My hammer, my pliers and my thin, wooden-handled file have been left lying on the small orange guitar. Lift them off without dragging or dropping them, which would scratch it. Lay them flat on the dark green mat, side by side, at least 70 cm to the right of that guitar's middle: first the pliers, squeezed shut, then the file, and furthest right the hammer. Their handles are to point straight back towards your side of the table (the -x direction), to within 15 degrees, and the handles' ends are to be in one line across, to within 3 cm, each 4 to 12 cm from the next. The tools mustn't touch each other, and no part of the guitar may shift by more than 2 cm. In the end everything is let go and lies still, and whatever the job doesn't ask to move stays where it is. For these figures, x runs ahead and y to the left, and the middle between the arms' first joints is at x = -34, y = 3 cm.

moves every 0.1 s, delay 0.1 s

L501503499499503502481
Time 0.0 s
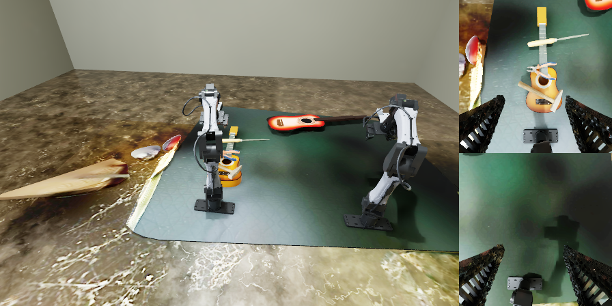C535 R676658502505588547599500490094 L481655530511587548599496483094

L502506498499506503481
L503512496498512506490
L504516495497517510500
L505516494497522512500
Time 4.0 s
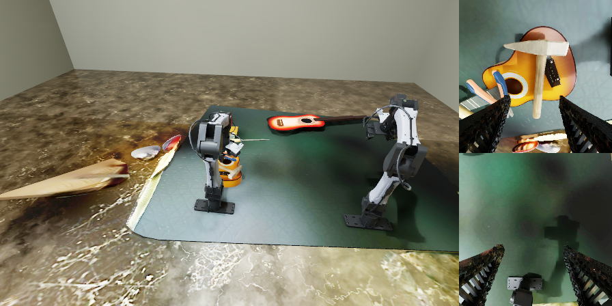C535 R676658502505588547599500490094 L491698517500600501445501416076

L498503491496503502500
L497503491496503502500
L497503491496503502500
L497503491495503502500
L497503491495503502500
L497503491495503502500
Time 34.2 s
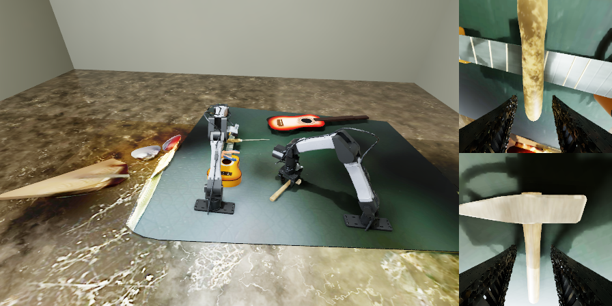C535 R576729497500600501574500432036 L486714585500599513504513401035

R500499500500499500464 L500499500500500500465
R500499500500499500479 L500500500500500500477
R500499500500499500479 L500499500500500500477
R500499500500500500479 L500499500500500500477
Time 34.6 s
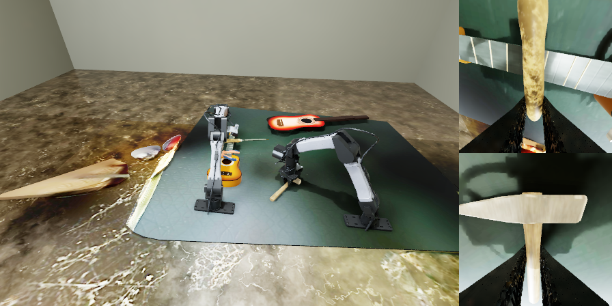C535 R576729497500600501574500432021 L486714585500599513504513401024

R500493500 L500495499
R500488500 L500490498
R500473500 L500478497502500500490
R500459500 L500466496504500500490
R499442500 L500451493505500500490
R497431502 L500437491507500500490
R499444501 L500440493507500500490
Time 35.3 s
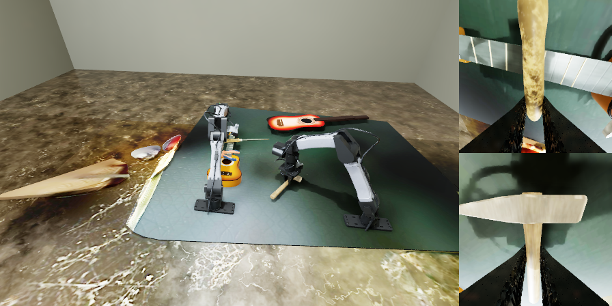C535 R575720498501600501574499433021 L486711584500599513504513401024

R503460497 L500450493506500500490
R507478495 L500463493505500500490
R506483496 L500471493504500500490
R503485498 L500472495504500500490
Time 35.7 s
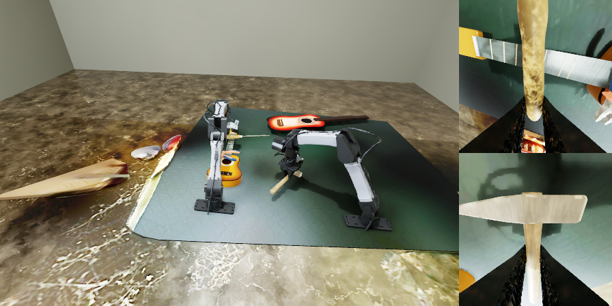C535 R575716497502600500574498433021 L486706584500599514504514401024

R502488498 L500474495505500500490
R501490499 L500475496505500500490
R499491501502500504490 L501476496505500500490
R497489503503500504490 L501473500506500500490
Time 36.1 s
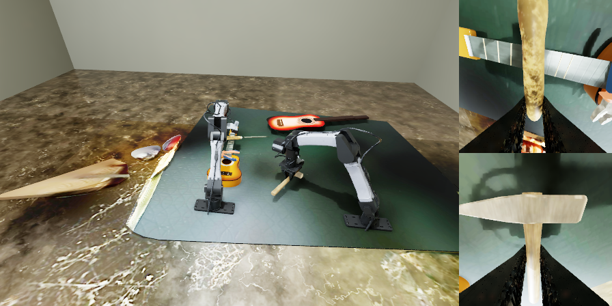C535 R577719496505600498574495433021 L486708583500599512504512401024

R496486503503500505490 L501472501507500500490
R495483504503500505490 L501471502507500500490
R496483503503500505490 L501471501507500500490
R496483503503500504490 L501471501507500500490
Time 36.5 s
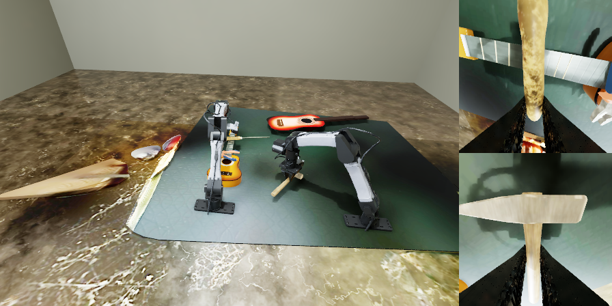C535 R576719496504600498574496433021 L486708582500599511504511401024

R497483503503500504490 L501471502507500500490
R497483503503500504490 L501471501507500500490
R497483503503500504490 L501471501507500500490
R497483503503500504490 L501471501507500500490
R497483503503500504490 L501471502507500500490
R496483502503500504490 L501471502507500500490
R497483502503500504490 L501473501507500500490
R497484502503500504490 L500475501506500500490
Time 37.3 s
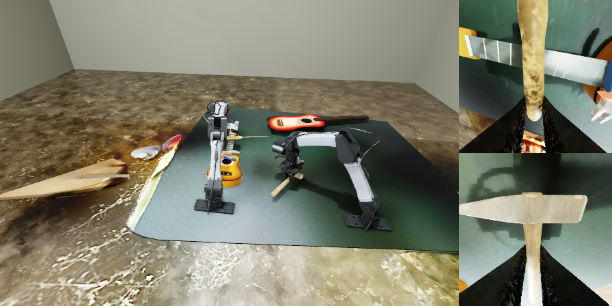C535 R576719496504600498574496433021 L486707582500599512504512401024

R497484502503500504490 L501476501506500500490
R497484502502500504490 L501478502505500500490
R497484502502500504490 L501479502505500500490
R497484502502500504490 L501479502505500500490
R497484502503500504490 L501479503506500500490
R497483502503500504490 L501479503506500500490
R497484502502500504490 L501479502506500500490
R497485502502500504490 L501479502505500500490
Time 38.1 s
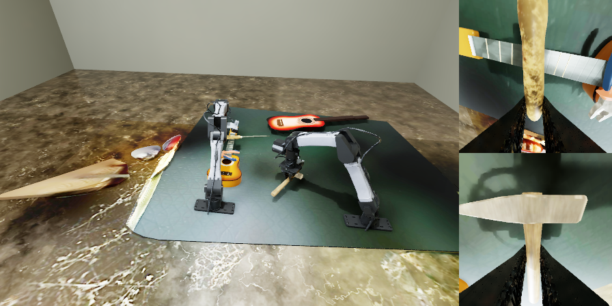C535 R576719496504600499574496433021 L486706582500599513504513401024

R497485502502500504490 L501479502505500500490
R497485502502500504490 L501479502505500500490
R497485502502500504490 L501479502506500500490
R497485502502500504490 L501479503506500500490
R497485502502500504490 L501479502505500500490
R497486502502500503490 L501479502505500500490
R498490501 L501479502505500500490
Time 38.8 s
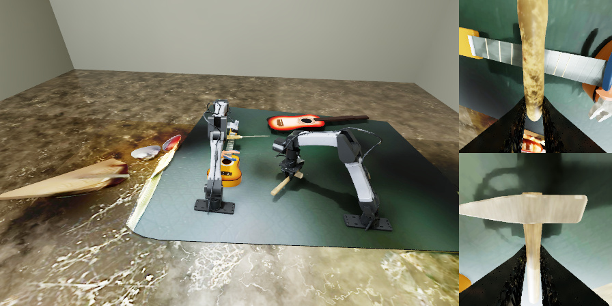C535 R576717497502600500574499433021 L486706582500599513504513401024

R498495501 L501479502506500500490
R499498501 L501479503506500500490
R499498501 L501479502505500500490
R499498501 L501479502505500500490
R498498501 L501479502505500500490
R499498501 L501479503506500500490
R499498501 L501479503506500500490
R499498501 L501479502505500500490
R498498501 L501479502505500500490
R499498501 L501479502505500500490
R499498501 L501479503506500500490
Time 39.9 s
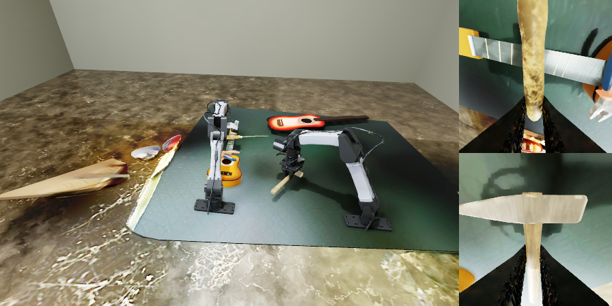C535 R576716497501600501574500433021 L486706582500599513504513401024

L501479503506500500490
L501479502505500500490
L501481502505500500490
L501483502504500500490
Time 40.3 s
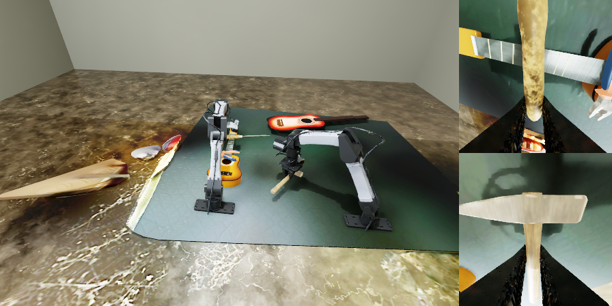C535 R575715497501600501574500433021 L486705582500599514504514401024

L500483502505500500490
L500483502504500500490
R501502498 L501483502504500500490
R501502498 L501483502504500500490
